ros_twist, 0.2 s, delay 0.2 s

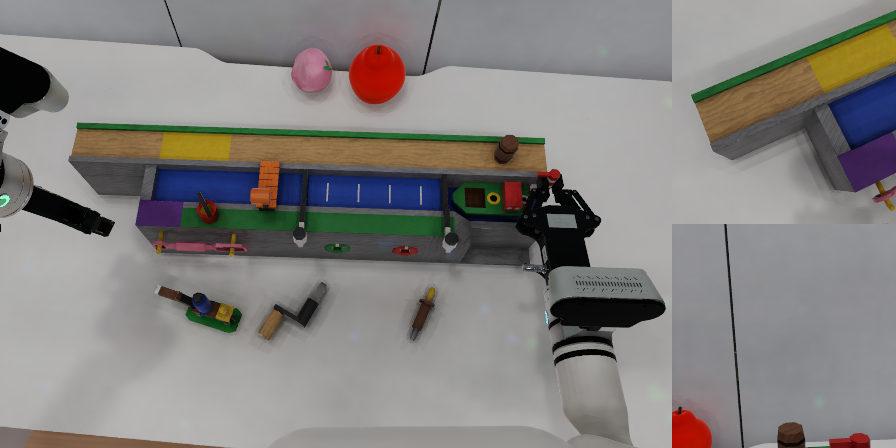R 436 -197 143, 98 3 -18, 3 -100 0, 11. L 346 336 171, 21 -8 -98, -35 -94 0, 41. Camera 112 40 771, 38 2 -93, 6 -100 0

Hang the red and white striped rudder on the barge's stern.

right_twist: {linear: {x: 0.000, y: 0.001, z: 0.006}, angular: {x: 0.00, y: 0.00, z: 0.00}}
right_gripper: {position: 0.000}
left_twist: {linear: {x: 0.000, y: 0.000, z: 0.000}, angular: {x: 0.00, y: 0.00, z: 0.00}}
left_gripper: {position: 0.040}
